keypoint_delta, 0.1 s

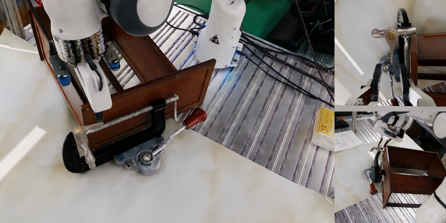R -94 561 417, 15 97 -19, -41 24 88, 27. Camera 776, 9 79 61, 99 -11 0

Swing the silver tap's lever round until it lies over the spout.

R503507495495504511497499503
